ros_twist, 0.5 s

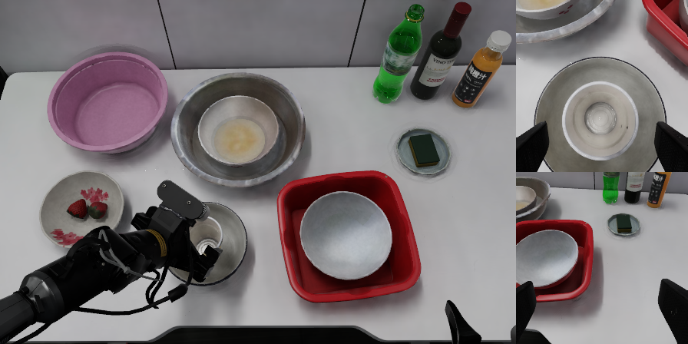R 119 -287 231, 86 14 -49, 15 -99 -2, 100. L 244 127 126, 41 -30 -86, -58 -81 1, 87. Camera 2 1 846, 45 3 -89, 2 -100 -2

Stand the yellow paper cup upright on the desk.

right_twist: {linear: {x: 0.000, y: 0.000, z: 0.000}, angular: {x: 0.00, y: 0.00, z: 0.00}}
right_gripper: {position: 0.100}
left_twist: {linear: {x: 0.022, y: -0.019, z: -0.049}, angular: {x: 0.00, y: 0.00, z: 0.00}}
left_gripper: {position: 0.086}
